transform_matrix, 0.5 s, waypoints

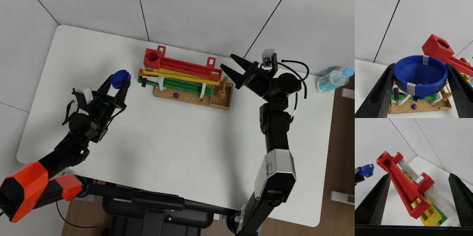R 492 -125 297, 44 90 -2, 73 -37 -57, 71. L 368 181 294, 98 -21 -1, -18 -85 50, 63. Camera 163 -35 1047, 17 3 -98, 21 -98 1
right matrix: 0.521 0.731 0.440 0.492 -0.235 -0.373 0.898 -0.125 0.820 -0.571 -0.023 0.297; gripper: 0.071
left matrix: 0.115 -0.180 0.977 0.368 0.482 -0.850 -0.213 0.181 0.868 0.496 -0.011 0.294; gripper: 0.063

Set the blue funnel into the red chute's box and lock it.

right matrix: 0.520 0.732 0.440 0.492 -0.235 -0.372 0.898 -0.125 0.821 -0.570 -0.022 0.297; gripper: 0.072
left matrix: 0.032 -0.673 0.739 0.417 0.299 -0.699 -0.649 0.139 0.954 0.242 0.179 0.358; gripper: 0.023
